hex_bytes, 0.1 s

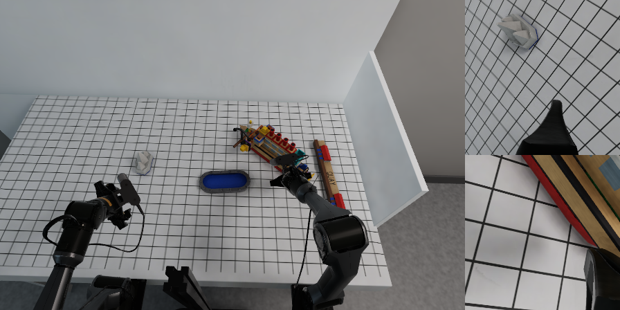R 224 925 499, 9 84 53, 97 -19 14, 0. L -323 787 341, 1 85 53, 51 45 -73, 62. Camera 988, 1 84 54, 100 -2 0

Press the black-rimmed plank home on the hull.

7F18048107F77F47F4FFF80080080080080080060D
